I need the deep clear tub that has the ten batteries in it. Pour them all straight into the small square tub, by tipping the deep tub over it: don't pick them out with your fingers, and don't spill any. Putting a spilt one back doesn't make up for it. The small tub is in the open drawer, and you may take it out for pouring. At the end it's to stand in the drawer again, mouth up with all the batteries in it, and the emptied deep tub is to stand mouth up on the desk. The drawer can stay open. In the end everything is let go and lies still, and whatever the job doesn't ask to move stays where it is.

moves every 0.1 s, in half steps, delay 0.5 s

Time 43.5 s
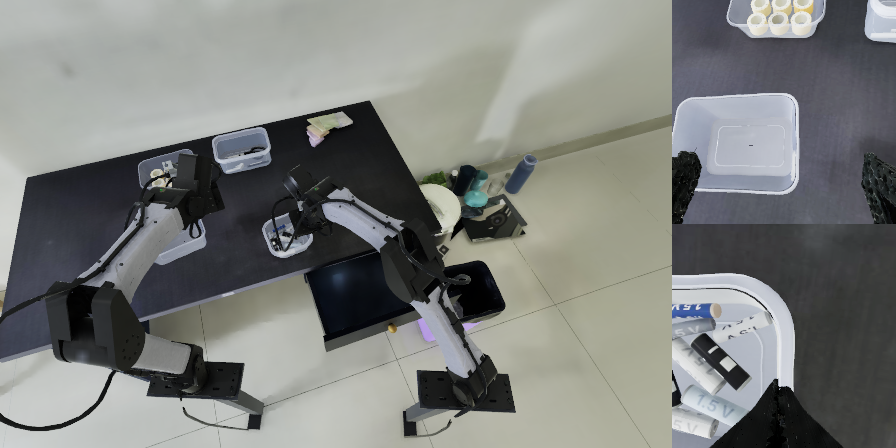C559 R476715378476594526591512541002 L406681376457572555587517547094

R499480498
R499486498
R498486501
R497486502
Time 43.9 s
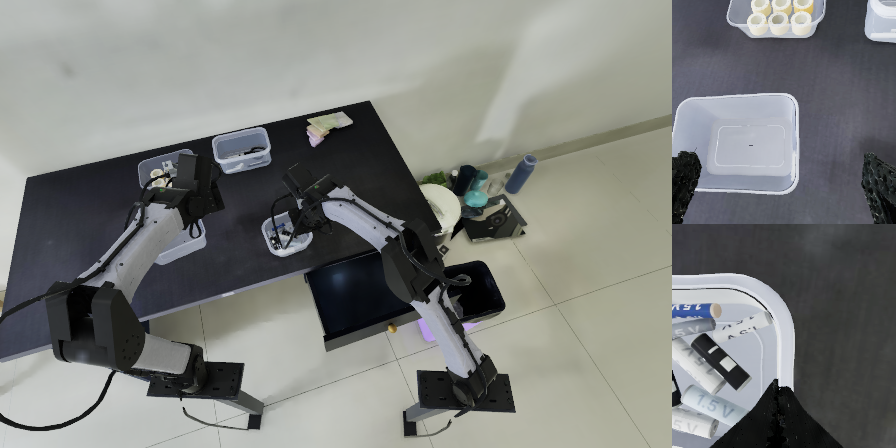C559 R476712378475593527590512541002 L406681376457572555587517547094

R497486502
R496488501
R496488501
R497488502
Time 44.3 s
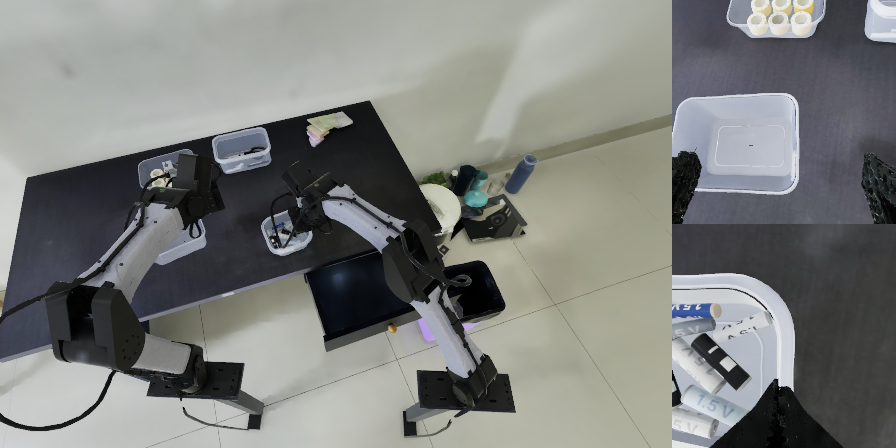C559 R476712378476593526591512541002 L406681376457572555587517547094

R497488502
R497488502
R497488502
R498488501
R497490502
R498490501
R498490501
R498492501
R498496501
hold
R500506503
R498506501
R498506501
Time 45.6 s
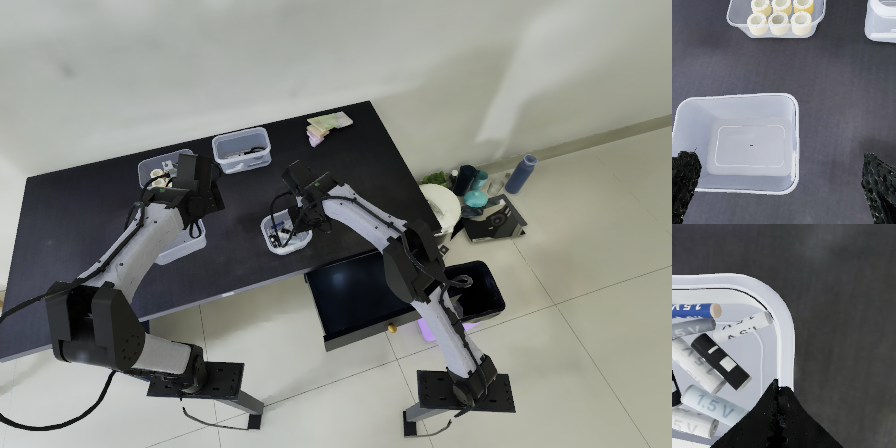C559 R476710378475593527590513541002 L406681376457572555587517547094

R498506501
R498506501
R500506500
R500506500
R500506500
R502506499
R502506499
R519506492
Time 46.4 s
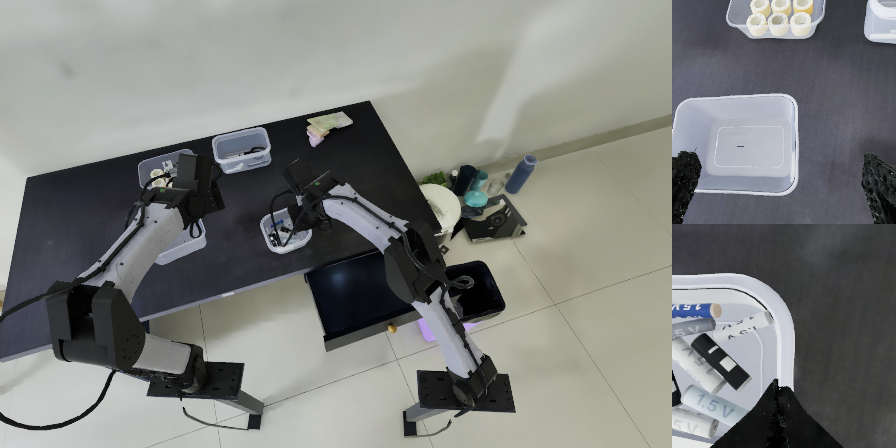C559 R476709378474593527590513541002 L406681377457572555587516547094

R534506483
R560504467499502498499
R571490466
R577478474505504504499
R578476481509504506499
